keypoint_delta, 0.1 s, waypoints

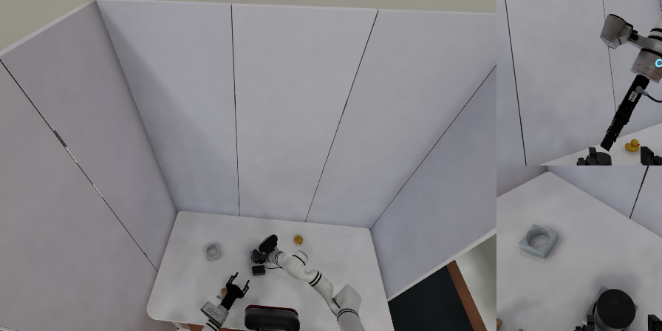R 71 1200 494, -35 83 43, 78 0 63, 62. L -23 1168 372, 52 3 85, 85 10 -52, 53. Camera 1353, 0 74 67, 100 -1 0

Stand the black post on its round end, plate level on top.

R500501500498498501498498501 L499500500496500502504501498
